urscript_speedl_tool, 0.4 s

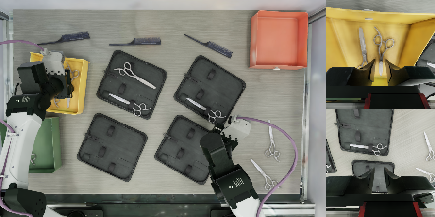R 195 741 -116, 24 83 51, 91 -1 -41, 28. L -343 822 55, 3 92 40, 100 0 -8, 32. Camera 844, 2 100 -3, 100 -2 0

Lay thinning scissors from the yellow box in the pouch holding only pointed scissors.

speedl(in_tool([0.000, 0.000, 0.000, 0.00, 0.00, 0.00]), a=5) # right
rq_move(179) # right
speedl(in_tool([0.002, -0.001, -0.001, 0.00, 0.00, 0.00]), a=5) # left
rq_move(163) # left
